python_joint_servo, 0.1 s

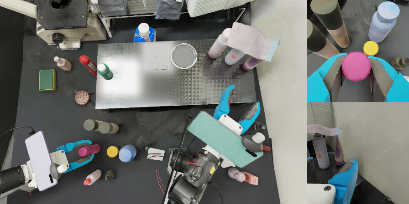R joints -26 17 -36 -26 38 162, 192 -464 297, 69 -67 -26, -70 -72 0, 73. L joints -62 36 -43 -6 61 146, 71 63 126, 19 -62 -76, -96 -28 -1, 33. Camera 120 -193 855, 15 0 -99, -10 -100 -1
right.servo_j([-0.449, 0.288, -0.625, -0.453, 0.671, 2.821])
right.gripper.move(0.073)
left.servo_j([-1.078, 0.626, -0.750, -0.109, 1.062, 2.554])
left.gripper.move(0.033)

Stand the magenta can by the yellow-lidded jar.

right.gripper.move(0.074)
left.servo_j([-1.155, 0.675, -0.687, -0.113, 0.977, 2.550])
left.gripper.move(0.022)
